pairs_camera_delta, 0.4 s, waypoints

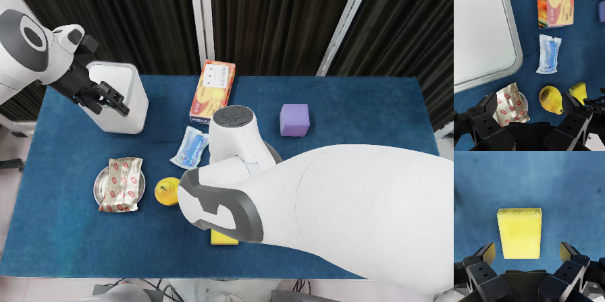R 8 148 791, -1 64 77, 100 1 0, 85. L -267 -93 737, 39 45 81, 87 11 -48, 85. Camera 865, 0 -36 -93

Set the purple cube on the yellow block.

R: position x=+91 y=-127 z=+35 rotation rx=+8.8 ry=+0.6 rz=-0.2 | L: position x=+0 y=+0 z=+0 grip=+1
